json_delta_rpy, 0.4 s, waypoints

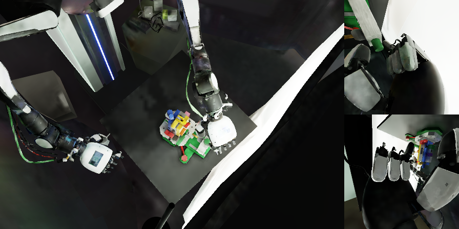R 400 -299 126, -6 79 -61, -100 -8 -1, 55, tips 35 114 71, 39 35 78, 22 74 5, 36 74 -9, 47 74 -25. L 630 -29 139, -10 -69 -72, 99 -5 -9, 29, tips 42 -100 76, 42 -43 77, 28 -73 16, 41 -70 3, 56 -67 -11. Camera 691 -271 1244, -19 19 -96, 70 71 0

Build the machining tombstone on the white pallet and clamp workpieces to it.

{"right": {"position": {"x": 0.1, "y": -0.2, "z": 0.3}, "rotation": {"roll": 0.1, "pitch": -0.2, "yaw": 0.0}, "grip": 0.64, "thumb": {"thumb_x": 0.1, "thumb_y": -0.7, "thumb_z": 0.0}, "index": {"index_x": 0.1, "index_y": 0.8, "index_z": -0.2}}, "left": {"position": {"x": 0.7, "y": 0.6, "z": -0.2}, "rotation": {"roll": -0.1, "pitch": -0.1, "yaw": -0.3}, "grip": 0.46, "thumb": {"thumb_x": -0.1, "thumb_y": -3.3, "thumb_z": 0.7}, "index": {"index_x": -0.1, "index_y": 2.4, "index_z": 0.7}}}
